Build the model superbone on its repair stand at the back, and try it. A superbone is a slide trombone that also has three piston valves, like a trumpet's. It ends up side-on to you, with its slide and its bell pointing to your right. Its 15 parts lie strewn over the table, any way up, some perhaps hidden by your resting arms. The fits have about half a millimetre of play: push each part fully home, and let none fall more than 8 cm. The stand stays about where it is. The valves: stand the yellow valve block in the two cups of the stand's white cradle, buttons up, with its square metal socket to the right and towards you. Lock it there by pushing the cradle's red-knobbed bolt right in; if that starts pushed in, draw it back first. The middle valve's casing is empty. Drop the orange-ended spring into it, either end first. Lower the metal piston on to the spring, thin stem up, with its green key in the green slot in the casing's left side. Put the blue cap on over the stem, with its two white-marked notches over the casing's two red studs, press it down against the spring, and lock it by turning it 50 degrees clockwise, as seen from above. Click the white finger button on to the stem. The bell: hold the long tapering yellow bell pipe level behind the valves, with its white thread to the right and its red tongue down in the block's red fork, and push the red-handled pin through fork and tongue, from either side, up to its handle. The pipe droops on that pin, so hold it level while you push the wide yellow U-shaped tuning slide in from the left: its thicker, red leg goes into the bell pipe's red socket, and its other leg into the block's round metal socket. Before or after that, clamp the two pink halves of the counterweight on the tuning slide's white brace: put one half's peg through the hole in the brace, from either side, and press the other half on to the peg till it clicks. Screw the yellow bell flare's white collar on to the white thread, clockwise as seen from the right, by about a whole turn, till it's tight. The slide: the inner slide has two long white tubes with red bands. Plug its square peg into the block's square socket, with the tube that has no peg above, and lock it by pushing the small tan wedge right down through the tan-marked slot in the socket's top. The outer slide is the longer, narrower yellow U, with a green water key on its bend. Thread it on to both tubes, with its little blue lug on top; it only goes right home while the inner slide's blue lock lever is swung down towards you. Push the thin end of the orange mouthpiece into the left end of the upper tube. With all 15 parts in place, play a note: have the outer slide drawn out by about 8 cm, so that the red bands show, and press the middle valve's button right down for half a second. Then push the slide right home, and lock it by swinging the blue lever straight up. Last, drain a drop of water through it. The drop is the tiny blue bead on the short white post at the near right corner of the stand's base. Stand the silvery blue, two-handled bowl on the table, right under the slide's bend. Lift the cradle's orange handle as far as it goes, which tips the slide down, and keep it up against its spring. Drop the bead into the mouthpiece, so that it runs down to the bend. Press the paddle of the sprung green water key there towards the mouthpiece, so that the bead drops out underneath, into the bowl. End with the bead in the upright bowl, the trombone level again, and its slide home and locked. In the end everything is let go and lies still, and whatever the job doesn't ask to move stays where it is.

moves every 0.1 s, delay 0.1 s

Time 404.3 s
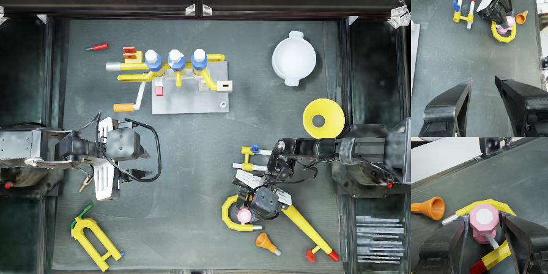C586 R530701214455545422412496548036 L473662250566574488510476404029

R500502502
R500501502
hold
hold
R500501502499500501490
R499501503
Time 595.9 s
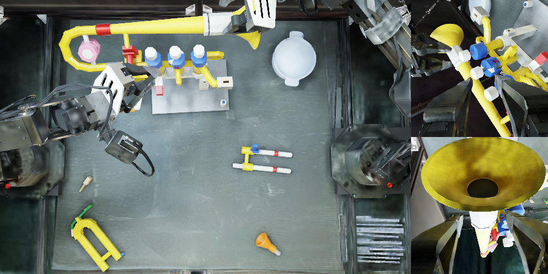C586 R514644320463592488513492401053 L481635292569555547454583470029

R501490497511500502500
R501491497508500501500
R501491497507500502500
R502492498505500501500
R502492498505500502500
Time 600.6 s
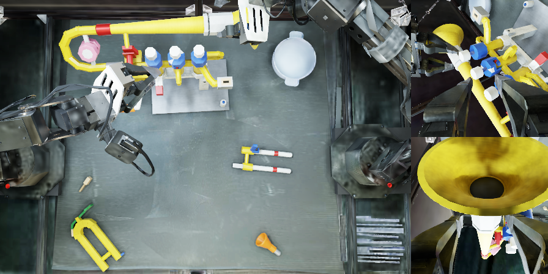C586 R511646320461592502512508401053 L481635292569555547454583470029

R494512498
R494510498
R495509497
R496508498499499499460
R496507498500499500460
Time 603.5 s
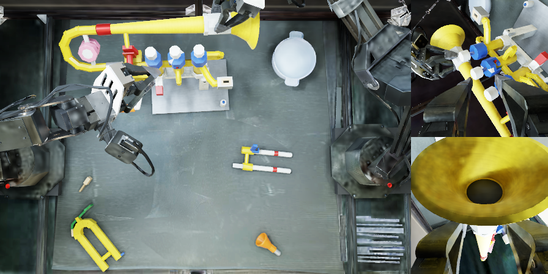C586 R510648321465580451515453413040 L481635292569555547454583470029

R498503497485499499490
R498504497491499499490
R498503497495499499490
R498504497
R497503497
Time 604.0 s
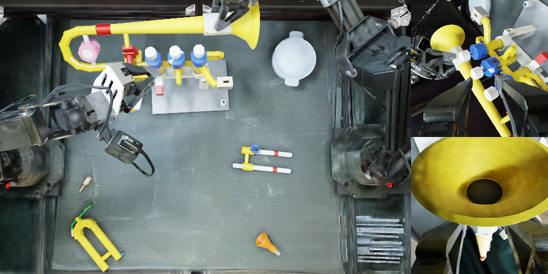C586 R510648321466573441516443420040 L481635292569555547454583470029

R498503497
R498503497
R498504497
R498503497
R498504497
R498501498
R499498499500500500490
R499498499500500500514
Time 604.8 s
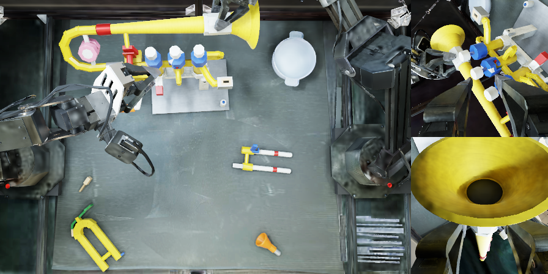C586 R510648321466573441516442420040 L481635292569555547454583470029

R499499499500500500514
R499499499500500500512
R499498498
R499497497
R499497497
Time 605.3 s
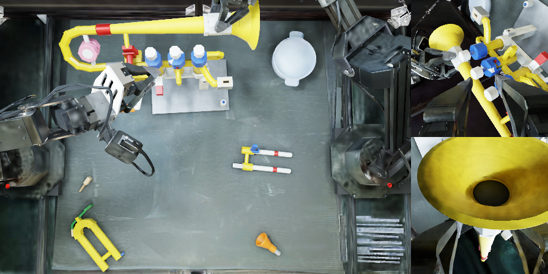C586 R510649321466574441515443419053 L481635292569555547454583470029

R499497498
R507491501
R513487504501499501500
R512483506505499504500
R508481507508499508500
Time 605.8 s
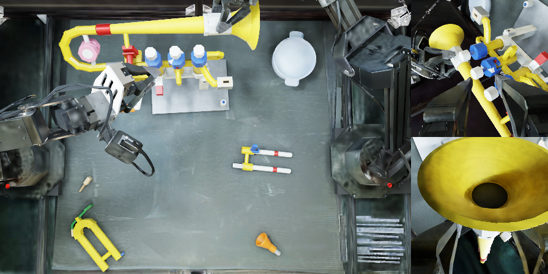C586 R511649321467574441516443420053 L481635292569555547454583470029

R504476502513499510500
R502474498516499510500
R503473488517496507500
R504475478518492504500
R504476470518488502500
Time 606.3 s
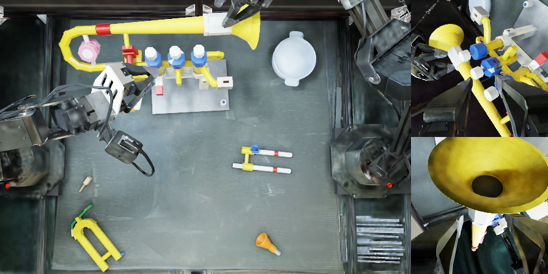C586 R513642321461581456527464411053 L481635292569555547454583470029

R504476468519487501500
R505480474519487501500
R505484479518487500500
R504489484518486500500
R503492486518486499500
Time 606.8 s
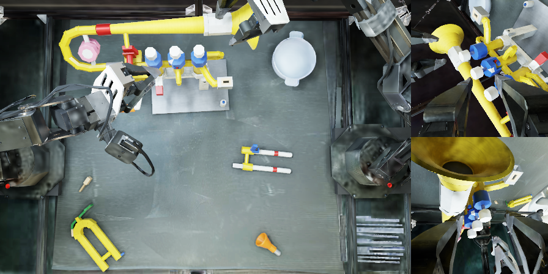C586 R514637311468590471545487412053 L481635292569555547454583470029

R503493487517486499500
R503493489517485499500
R503494491517485499500
R503496493517485498500
R504496494516484498500
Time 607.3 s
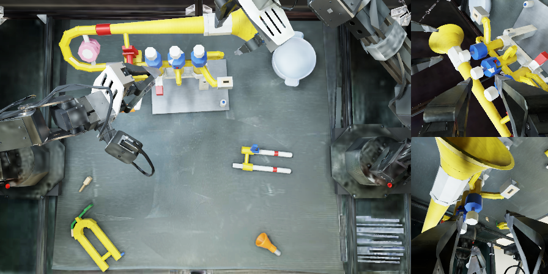C586 R515637306475596490566509426053 L481635292569555547454583470029

R504498496516484498500
R505499498515484497500
R504499498515484497500
R504499498515483497500
R504497498515483497500
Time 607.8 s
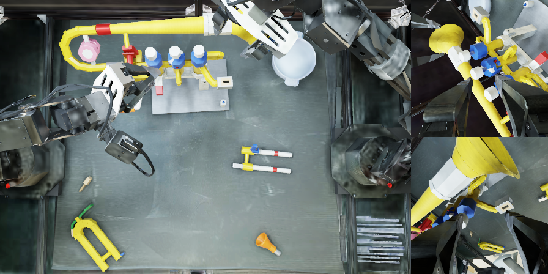C586 R516639305481598504583519447053 L481635292569555547454583470029

R505496499515484496500
R505496499515484496500
R504496499515483495500
R504495500514483495500
R504495500514483495500
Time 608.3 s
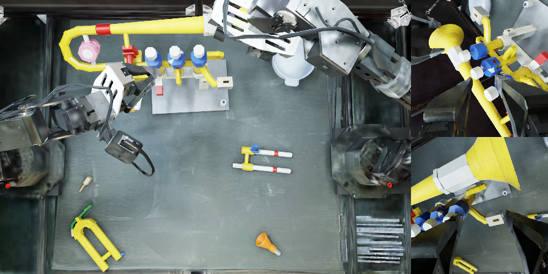C586 R518639305484597521595521475053 L481635292569555547454583470029

R504495500514484495500
R505494501514484495500
R504493500514483495500
R502494500510489497500
R501495500505496499500
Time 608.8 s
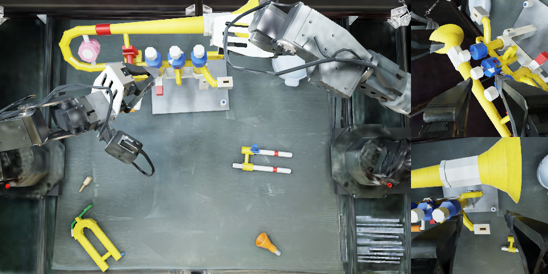C586 R520639305485592536599514506053 L481635292569555547454583470029

R500495500
R500496500
R500495500
R500495499
R500495499
R500495499
R500495500
R500495500
R500496499
R500496499
R500496499
R500496500
R500496499
R500496500
R500497500
R500497500
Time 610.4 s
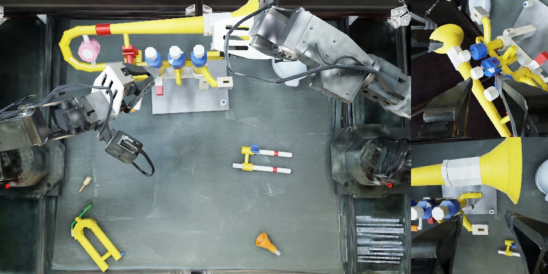C586 R520638305485591538599514507053 L481635292569555547454583470029

R500497500
R500497500
R500497500
R500497500
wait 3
R500498500505494498500
R501497501509488495500
R502498500512484492500
R502500500513483491500
R502500500513483491500
R502499500513484491500
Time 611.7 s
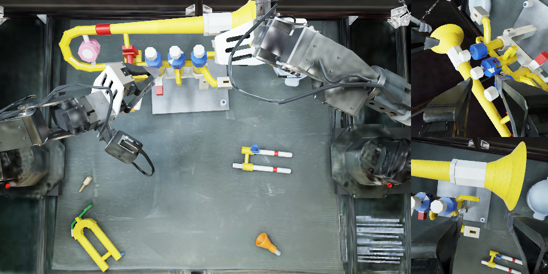C586 R521636305483586548596503528053 L481635292569555547454583470029

R502498501512484491500
R502499501512484491500
R501499501513484490500
R501499500513484490500
R500499499513484490500
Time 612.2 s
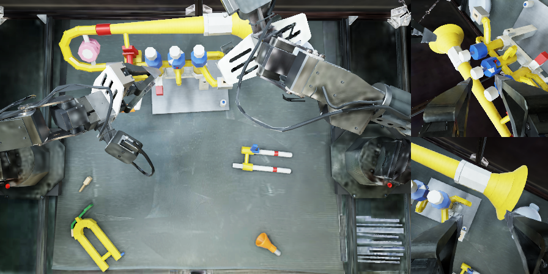C586 R521633305479576561583481552053 L481635292569555547454583470029

R500498500513485490500
R500498500513485490500
R499500501512485489500
R498501501512484489500
R498503502512484489500
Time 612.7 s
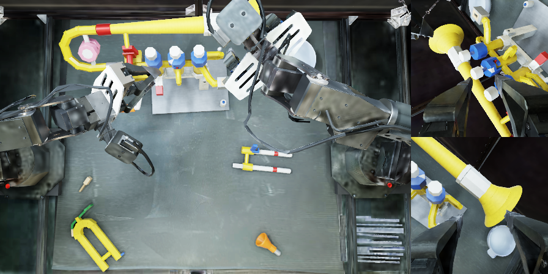C586 R521631305473567569564458565053 L481635292569555547454583470029

R498505503512485490500
R497508504512485489500
R496512506512485489500
R496512506512484489500
R495514507512484489500
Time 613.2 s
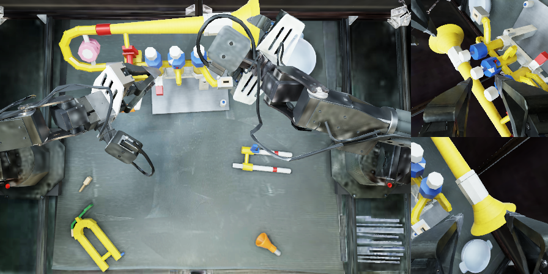C586 R520632306466558574542439567053 L481635292569555547454583470029

R496515507512485489500
R497516509511486489500
R498517510511486489500
R499518511510489490500
R499518512509491491500
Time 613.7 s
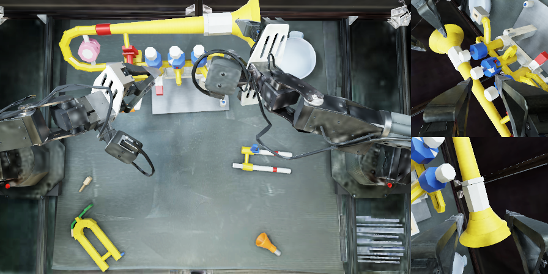C586 R518636308455550574515422561053 L481635292569555547454583470029

R500517511506493493500
R500516510505494494500
R502514508502497496500
R501513507501498496500
R502514508501498497500
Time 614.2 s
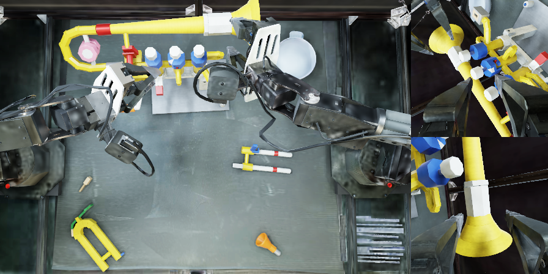C586 R516639310450546574502416554053 L481635292569555547454583470029

R502512508
R503513508500500497500
R502513507501500497500
R502514508
R502515507
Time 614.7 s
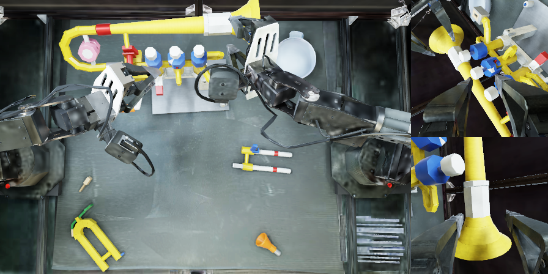C586 R516640312449545573498414551053 L481635292569555547454583470029

R503514506
R503514506
R502513505498501498500
R502513505498501498500
R502513504498502498500
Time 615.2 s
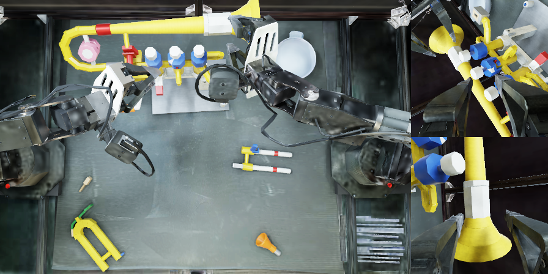C586 R516641312448544573498414550053 L481635292569555547454583470029

R503513504498502498500
R502513504498502498500
R502513503
R502512504
R502513504498502498500
R502513503
R502513504498502498500
R502513504
R502512504
R502512504
R502512504
R502512504
R502512504
R503509504
R502506503
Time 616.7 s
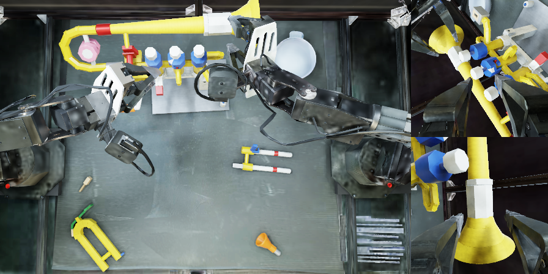C586 R516643313450545573497414551053 L481635292569555547454583470029

R501504501
R500503500
R500502500
R501502500
hold
R498505506498501500500
R495509510497501499500
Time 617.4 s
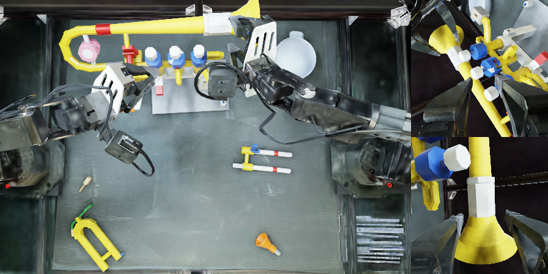C586 R517644313451547573497415552053 L481635292569555547454583470029

R496506511
R494502510498500500500
R493501509
R493499509
R493499508
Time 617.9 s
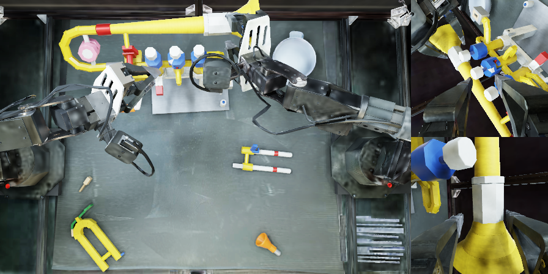C586 R516648318453551572495417555053 L481635292569555547454583470029

R493499507
R494497505
R494497505
R495497506
R495496505
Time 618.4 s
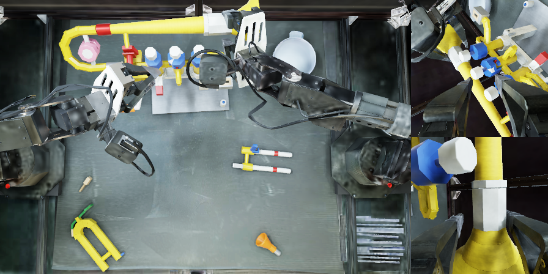C586 R514650320453551572495417555053 L481635292569555547454583470029

R495496505
R495495503
R496495503
R497494502500500502460
R497494502500500502460
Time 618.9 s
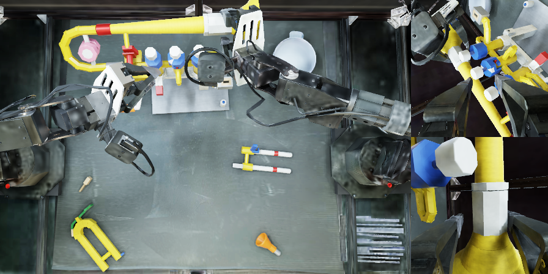C586 R514650321453551572495417555046 L481635292569555547454583470029

R497496499500500502461
R497497498500500501461
R497497499500500501461
R497498499
R497497499
R497497499
R497496499
R497497499
R497497498
R497497498
R497497498
R497497498
R497497498
R498497499
R498497499
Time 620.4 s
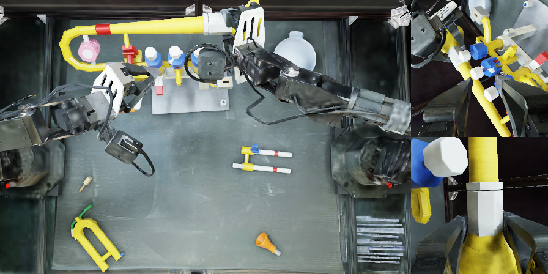C586 R513650322453550572496417555040 L481635292569555547454583470029

R498498499
R498498499
R498498499
R498498499
R498498499
R498498499
R498498499
R498498499
R498499499
R498499499
R499498498
R499498499
R499498499
R499499499495499500490
R499499498490499500490
R499500498487499500490
R499500499485500501490
R500502499486500500490
R500501499487500501490
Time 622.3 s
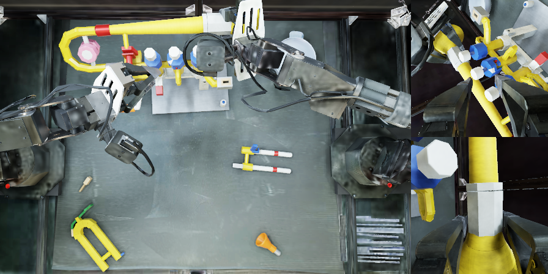C586 R513649321453563562494427568040 L481635292569555547454583470029

R499500499488500501490
R499500499488500500490
R498499499489500500490
R499500498489500501490
R499500499490500501490
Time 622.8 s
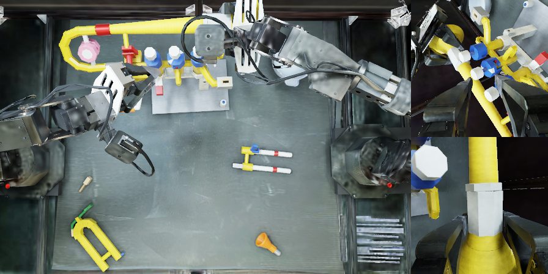C586 R513650321454573551493440580040 L481635292569555547454583470029

R499499499490500501490
R499500499489499501490
R499500498489499501490
R498499498489499501490
R499498499489500500490
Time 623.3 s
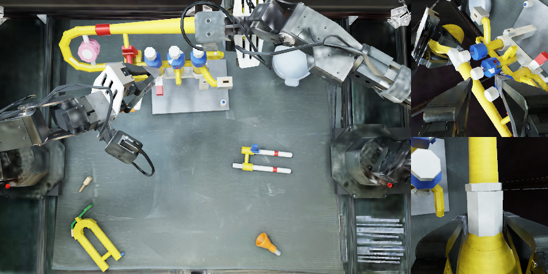C586 R513650321454579540492451587040 L481635292569555547454583470029

R499499499489500500490
R499499499490500501490
R499499499490499501490
R499499499489499501490
R499499498489499501490
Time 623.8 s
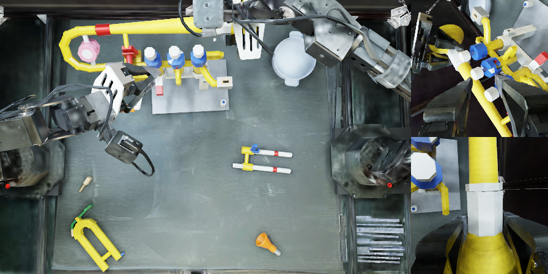C586 R513650321456585528491465593040 L481635292569555547454583470029

R499499499489500501490
R498499499490500501490
R499498499490500501490
R499499499489500501490
R499499499489500502490
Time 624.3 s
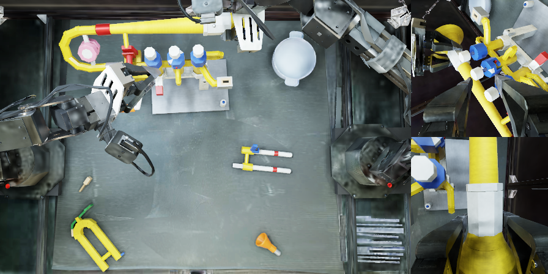C586 R513650321457589515490479597040 L481635292569555547454583470029

R499499499489500502490
R499499499488500501490
R500500500500500500490
R500500500500500500490
hold
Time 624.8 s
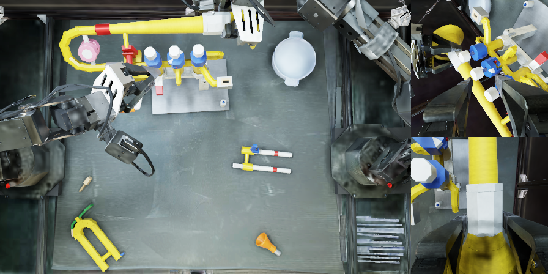C586 R513650321458590506489488599040 L481635292569555547454583470029

hold
hold
hold
R500499499499500501514
R500499499499500501514
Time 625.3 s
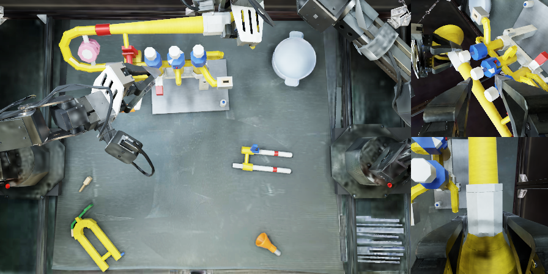C586 R513650321458590505490489599040 L481635292569555547454583470029

R500499500500500501512
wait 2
R502501501
R502500501
R506490500
R511481500
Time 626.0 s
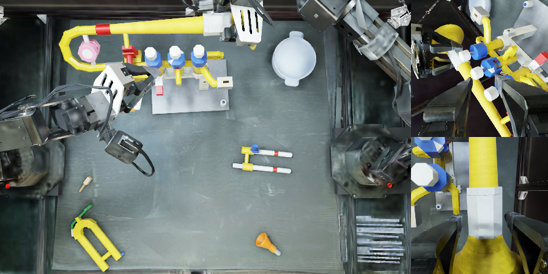C586 R512650320457590505490490599053 L481635292569555547454583470029

R513471497
R514465496501501500500
R515464485501502498500
R516466474501503497500
R515474465501502496500
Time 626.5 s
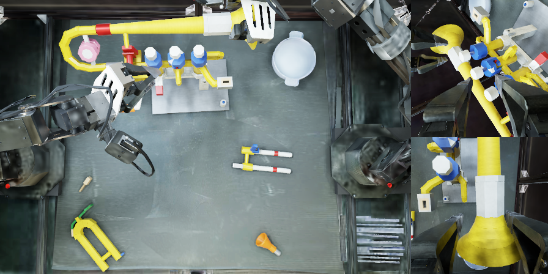C586 R518639316460592504492492599053 L481635292569555547454583470029

R512481458500501495500
R513489458499501494500
R514498459499502494487
R515504459499502494487
R514507458499502494493
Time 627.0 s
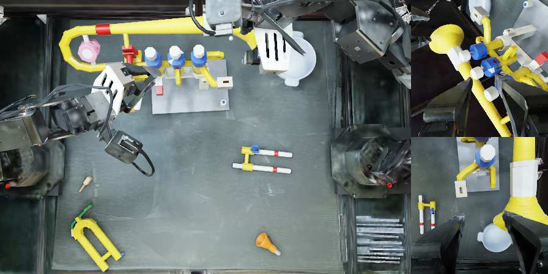C586 R523634299467594505494493600041 L481635292569555547454583470029

R514513459500502494500
R513516461500502494500
R513519462500502494500
R513523464499502494500
R512525466499501494500
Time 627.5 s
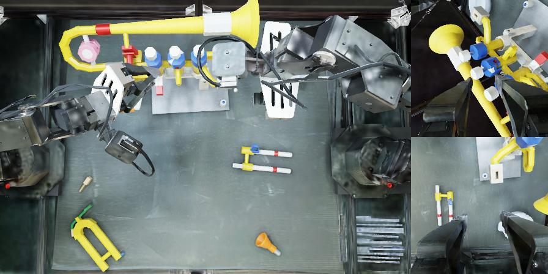C586 R528640282474596505498495600040 L481635292569555547454583470029

R512527467500501494500
R509520479500501496500
R508521479500501496500
R509526478500501495500
R510531471500501495500
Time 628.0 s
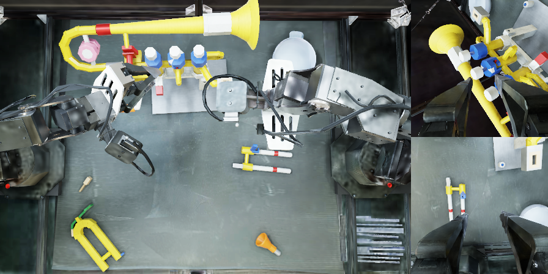C586 R531648272479598504500496600040 L481635292569555547454583470029

R508522479500500496500
R508523482500500496500
R509528481500501496500
R509534475500501496500
R507524482501500497500
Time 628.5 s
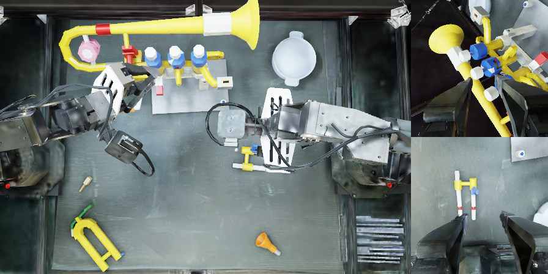C586 R535660261485599503503497600040 L481635292569555547454583470029

R507525484501500497500
R509530482500501496500
R509536478500501495500
R507527484500500496500
R507529486501499496500
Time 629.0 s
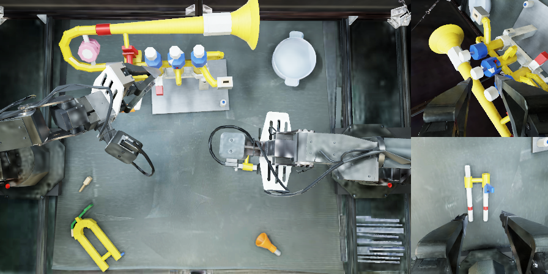C586 R537669253487599503504497600040 L481635292569555547454583470029

R508535485501500495500
R509539483500500495500
R509540484500500495500
R508537487501500496500
R507531490501500496500
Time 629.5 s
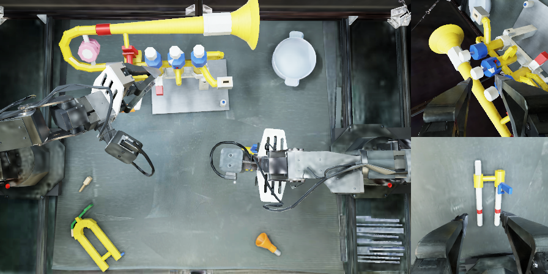C586 R539683246491600503506498600040 L481635292569555547454583470029

R506527494501499497500
R506525497501499497500
R506522499501499497500
R505519500501499497500
R505517500
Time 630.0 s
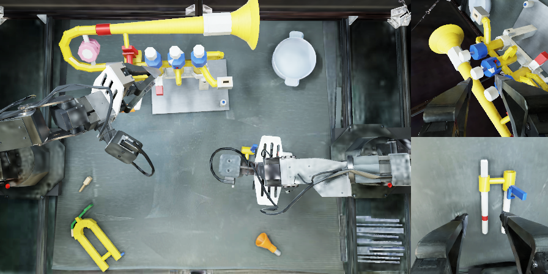C586 R539691244491600503506498600040 L481635292569555547454583470029

R505516501
R505513500
R505512500
R505513501
R506513500
